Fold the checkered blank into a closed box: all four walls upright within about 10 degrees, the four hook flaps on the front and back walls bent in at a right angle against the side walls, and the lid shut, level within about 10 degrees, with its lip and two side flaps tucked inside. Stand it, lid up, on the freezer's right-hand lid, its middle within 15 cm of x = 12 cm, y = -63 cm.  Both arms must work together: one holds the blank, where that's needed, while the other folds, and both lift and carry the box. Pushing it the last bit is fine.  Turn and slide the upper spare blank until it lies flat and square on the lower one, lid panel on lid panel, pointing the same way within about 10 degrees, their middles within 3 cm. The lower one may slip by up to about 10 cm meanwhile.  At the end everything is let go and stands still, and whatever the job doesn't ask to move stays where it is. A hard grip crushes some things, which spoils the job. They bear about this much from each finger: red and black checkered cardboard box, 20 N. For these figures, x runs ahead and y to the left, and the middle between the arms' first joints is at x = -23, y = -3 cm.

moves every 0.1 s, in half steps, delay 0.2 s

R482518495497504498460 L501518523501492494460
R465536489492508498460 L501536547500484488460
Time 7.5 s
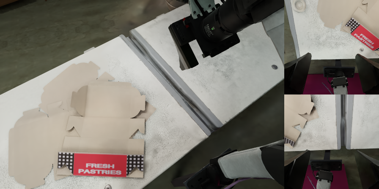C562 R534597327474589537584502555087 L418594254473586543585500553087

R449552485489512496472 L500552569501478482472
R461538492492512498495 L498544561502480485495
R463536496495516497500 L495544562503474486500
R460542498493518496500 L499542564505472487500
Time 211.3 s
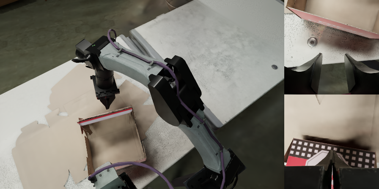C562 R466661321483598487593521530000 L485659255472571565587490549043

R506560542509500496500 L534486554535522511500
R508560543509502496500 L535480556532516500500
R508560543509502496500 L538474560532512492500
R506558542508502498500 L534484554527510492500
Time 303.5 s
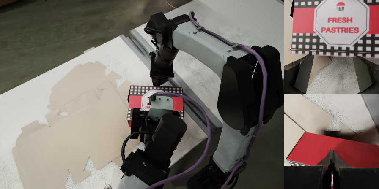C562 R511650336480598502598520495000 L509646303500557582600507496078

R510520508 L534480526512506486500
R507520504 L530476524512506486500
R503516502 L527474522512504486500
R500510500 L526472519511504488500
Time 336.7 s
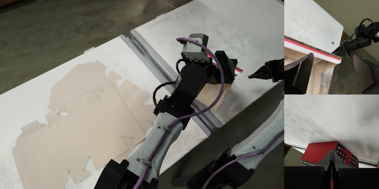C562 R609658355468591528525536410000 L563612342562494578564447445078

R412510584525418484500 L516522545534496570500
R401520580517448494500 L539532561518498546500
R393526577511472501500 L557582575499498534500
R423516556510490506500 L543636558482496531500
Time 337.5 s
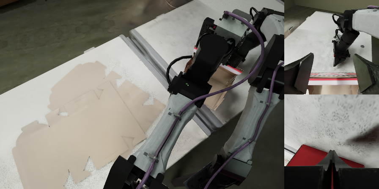C562 R586666375469593519577536447000 L567604354562496578578499438078

R497486521510506510500 L510584508489498512500
R495486520510504510500 L510582508489498512500
R491490516509502509500 L507570504490500510500
R490494510507500508500 L503540502493500505500
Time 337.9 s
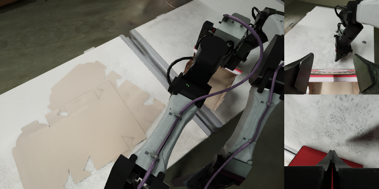C562 R587665376470593521575537446000 L567609355562500579579500438078

R493496505503500506500 L498504499
R495498502 L498488499
L498488499
L498488499
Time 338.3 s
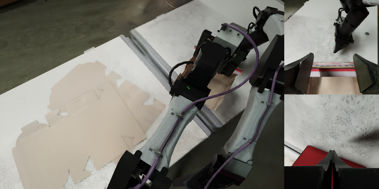C562 R586664378467591524573541446000 L568618355561507579579500438078

L498488499
L498490499
L498488499
L498488499
L500484500
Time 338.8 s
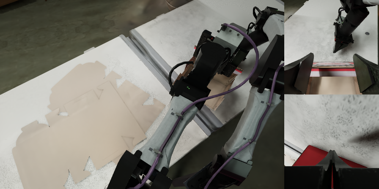C562 R586664378466591524573542446000 L568618355561507579579500438078

L500484500
L500484500
L499484502
L498486499
L498486499
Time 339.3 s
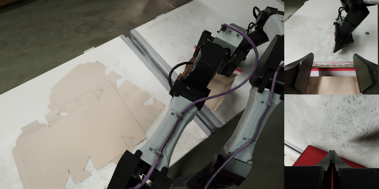C562 R586664378466591525573542446000 L568618355561507579579500438078

L498488499
L498490499
L498490499
L498508499
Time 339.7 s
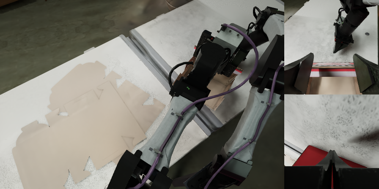C562 R586664378466591525573542446000 L568618355561506579579500438078

L500526500499498502500
L496530495
L493522492496498503500
L488522484495498504500
L484514480494498506500
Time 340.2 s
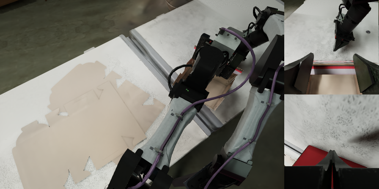C562 R586664378466591525573542446000 L568622355561508579579500439078

L481516476494498506500
L480522475494500506500
L480534478493500508500
L479544479493500508500
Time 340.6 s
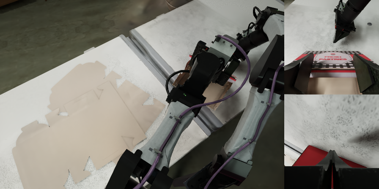C562 R586664378466591525573542446000 L565628351561514578579500439078

L485552482494500506500
L486552483496500507500
L491532491
L493522496
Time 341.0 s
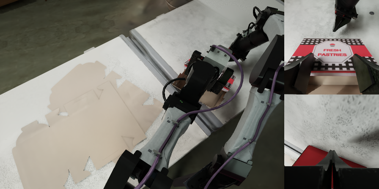C562 R586664378466591525573542446000 L563637347560520577579499439078

L496514500503500502500
L496520500
L496522500
L496526500
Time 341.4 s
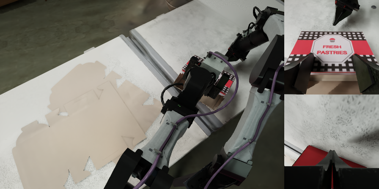C562 R586664378466591524573542446000 L562641346560521577579499439078

L497530501
L497534501
L497536501
L497544501497500505500
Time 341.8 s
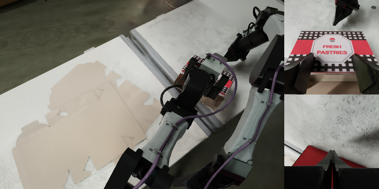C562 R586664378466591524573542446000 L562642346560520578579499439078

L497548501496500507500
L497548501494500506500
L497548501494500506500
L496548500494500506500
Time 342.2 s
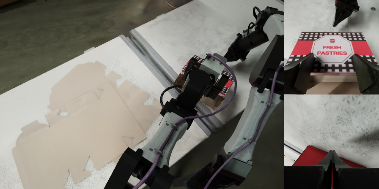C562 R586664378466591524573542446000 L562641346560519578579499439078

L497548501494500506500
L498550499494500506500
L498548499494500506500
L498548499494500506500
L496546500494500506500
L498540499494500506500
L498526499
L500508500
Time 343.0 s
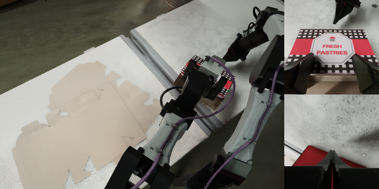C562 R586664378466591524573542446000 L562645346560520577579499439078

hold
L499496502
hold
hold
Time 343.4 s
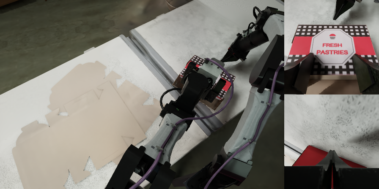C562 R586664378466591524573542446000 L562648345560522577579500439078

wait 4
L500496500
L500494500
L500494500
L502492501
L502492501
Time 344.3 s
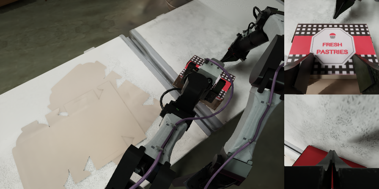C562 R586664378466591524573542446000 L561648345560523577579500439078

L499492502
L499492502
L502492501
L499476497
L495462493
L475460470
L459454447
L446448429
L458432452513500493500
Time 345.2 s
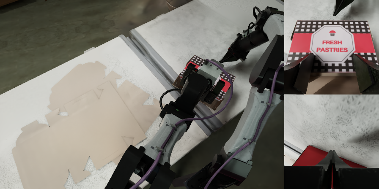C562 R586664378466591524573542446000 L560650343559527576579499439078

L460438457518500489500
L455456454518500489500
L444478441515500490500
L459470459518500489500
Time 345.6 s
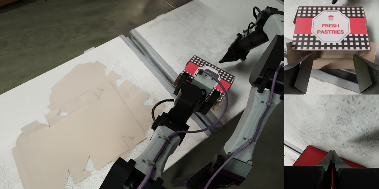C562 R586664378466591524573542446000 L553650332559529576579499439078

L477472480520500488500
L489476496521502487500
L490488497518502487500
L491504495515502490500
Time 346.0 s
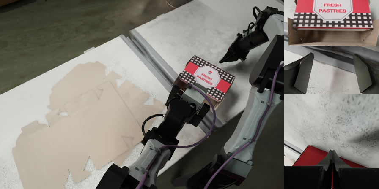C562 R586664378466591524573542446000 L547654325558528577580500440078

L491514495511502492500
L496524500507502495500
L499528502
L502526505
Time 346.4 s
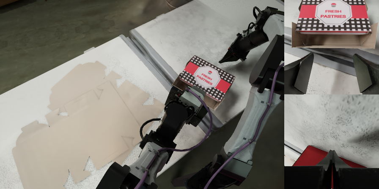C562 R586664378466591524573542446000 L546653326559520578580500440078

L504520509
L507510513505502496500
L509502517506502494500
L508498514507502495500
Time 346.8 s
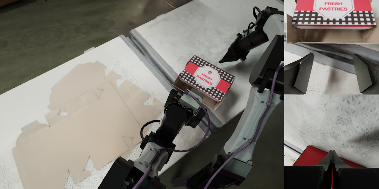C562 R586664378466591524573542446000 L547658326559522578580500440078

L506496510506502494500
L503498506505502496500
L503496504505502496500
L503496504505502496500
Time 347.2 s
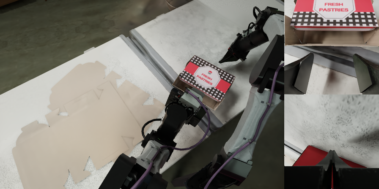C562 R586664378466591524573542446000 L548659327559521578580500440078

L501498503505502496500
L501498503505502496500
hold
hold
hold
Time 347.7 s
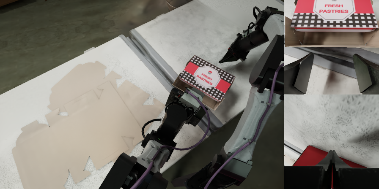C562 R586664378466591524573542446000 L548659328559520578580500440078

hold
hold
L500506496
L499506497
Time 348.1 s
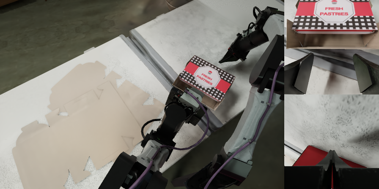C562 R586664378466591524573542446000 L548658328559518578580500439078

L499506497
L508510507
L515514518498502499500
L525510530
L529500534
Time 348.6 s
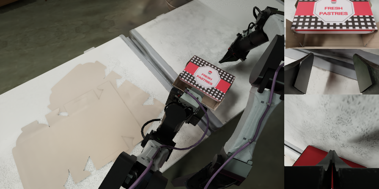C562 R586664378466591524573542446000 L548659328560518578579500439078

L531494538
L533496539
L535502540
L537508537494500503500
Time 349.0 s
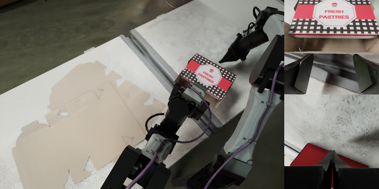C562 R586664378466591524573542446000 L552658335561515578579501439078

L536512534491500504500
L535512528491500504500
L522514517491500504500
L520512513491498504500
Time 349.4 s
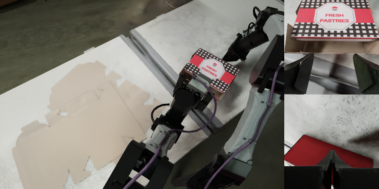C562 R586664378466591524573542446000 L557657343561514578579501439078

L519512511491498504500
L521510512494500503500
L520508509494498503500
L521508507494498503500
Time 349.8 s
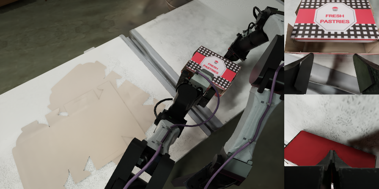C562 R586664378466591525573542446000 L559657347561515578579501439078

L521508507494498503500
L519508504494500503500
L518508501494500503500
L520508502494500503500
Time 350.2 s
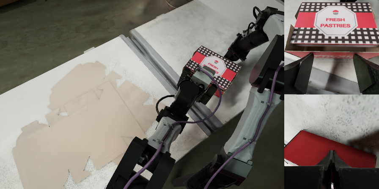C562 R586664378466591525573542446000 L560657349561514578579501439078

L518508501494498503500
L515510497494498503500
L513510493494498503500
L514510492494500503500
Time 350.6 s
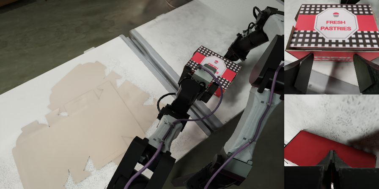C562 R586664378466591525573542446000 L561657350561515578579501439078

L514508492494500503500
L514508492494500503500
L513506493
L509506496
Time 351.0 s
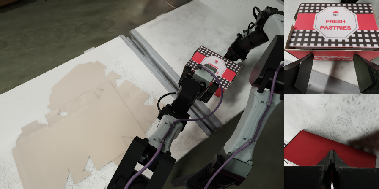C562 R586664378466591525573542446000 L562657350561516578579500438078

L501506498
L496504503
L495502502
L496500503
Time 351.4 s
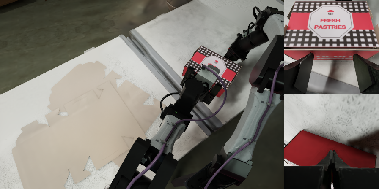C562 R586664378466591525573542446000 L564658349561518577578500438078

hold
hold
hold
L500500504
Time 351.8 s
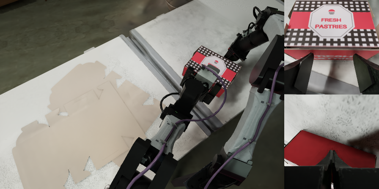C562 R586664378466591525573542446000 L563658349561518577579500438078

L502500505
L502500508
L504498509
L503496506
L501496503
L499496502
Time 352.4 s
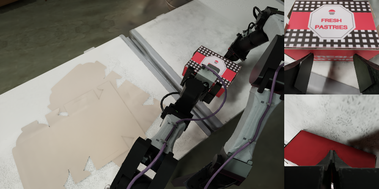C562 R586664378466591525573542446000 L564658350561518577579500438078

hold
L499496502
L499496502
L501496503
L501494503
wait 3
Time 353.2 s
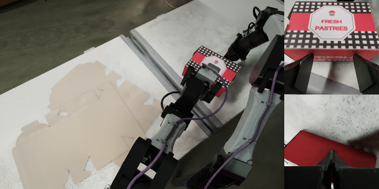C562 R586664378466591525573542446000 L564658350561518577579500438078

hold
R518488505507500508500 L486496483501500498460
R537474512515500518500 L476490466501500498460
R542452503519498524500 L460480445499500502460
R535440483516496529500 L455434436503500499461
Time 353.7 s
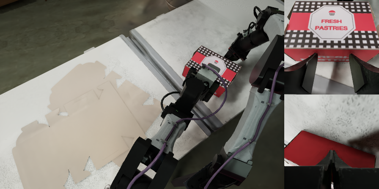C562 R587663379466590527573543447000 L563661349561520577579500438050

R516430468514494533500 L456374443513500493468
R495446472509492528500 L469364465518500489491
R482448471508490523500 L464378466518498489500
R477442471509488517500 L453406458513496493500
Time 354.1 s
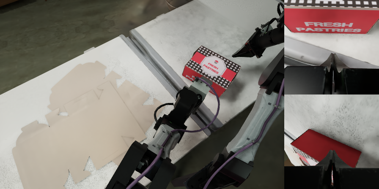C562 R598655379459583537567555450000 L556665337559530575579499438000

R478430469512488511500 L435428443505494498500
R482430474511490509500 L448428462507494495500
R474426472513490498500 L441418470510490494500
R461426467514488487500 L432424466510486494500
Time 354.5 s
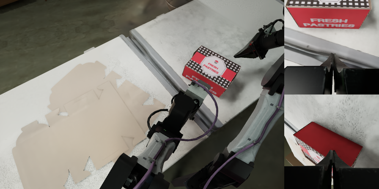C562 R597652377453580537565560454000 L550658329558530575579499439000

R451428465514486478500 L420430455506482497500
R465438480515486477500 L435432468509484496500
R466446490518484471500 L437430469510484494500
R468460487515486469500 L429438463507482495500
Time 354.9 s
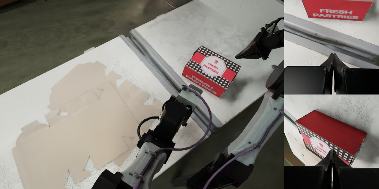C562 R593645371454581537568559457000 L541654322554532578583499444000

R465462476512486466500 L417444451505480498500
R474460485514488471500 L433444465506482497500
R469460485516486472500 L431446464506482497500
R462468479513484473500 L426458456503482499500
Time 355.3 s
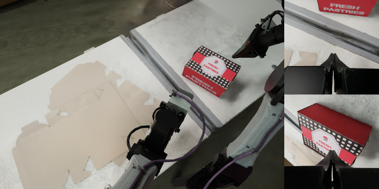C562 R588641368461585537577552463000 L532649317548532582587499450000

R447476468510482474500 L412466444497480501500
R455474477510484478500 L429468456500484500500
R451476477511482481500 L429466456500484500500
R445484472510480483500 L425476449497482501500
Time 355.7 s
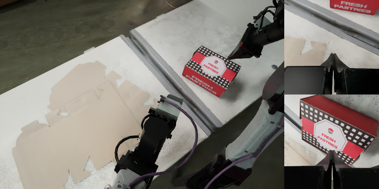C562 R581639364467587536584544470000 L522645311541532585590500457000

R431492459507478483500 L415480439494480503500
R440488469508480486500 L429478451496484503500
R442484472510482487500 L439488457496486503500
R441486470510482487500 L446504458495486502500
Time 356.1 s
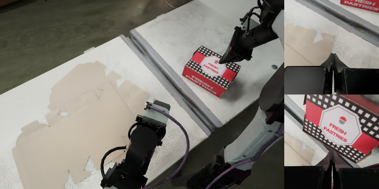C562 R571640358468589532589540478000 L513641305534533588593500464000

R431492459506480485500 L442516452490486501500
R442488468507482488500 L452508459493488501500
R441488470509484489500 L452502462496488500500
R441492467507484488500 L453504460496488500500
